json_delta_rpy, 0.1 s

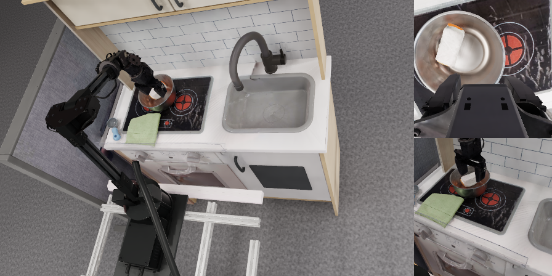R 317 64 154, 2 -6 -100, -20 -98 6, 51. Camera -187 -507 914, 39 41 -83, 20 -91 -36

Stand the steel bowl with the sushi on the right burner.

{"arm": {"position": {"x": -2.5, "y": 6.6, "z": 0.9}, "rotation": {"roll": -0.7, "pitch": 0.0, "yaw": 6.4}, "grip": 0.90}}
